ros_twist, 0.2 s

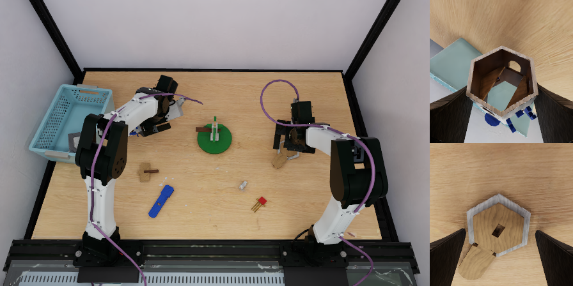R 372 -284 22, 47 -7 -88, -15 -99 0, 89. L 441 263 80, 36 39 -85, -79 -35 -50, 70. Camera -152 0 963, 50 -1 -87, 0 -100 1

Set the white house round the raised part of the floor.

right_twist: {linear: {x: -0.001, y: -0.003, z: 0.002}, angular: {x: 0.00, y: 0.00, z: 0.00}}
right_gripper: {position: 0.089}
left_twist: {linear: {x: 0.000, y: 0.000, z: 0.000}, angular: {x: 0.00, y: 0.00, z: 0.00}}
left_gripper: {position: 0.029}
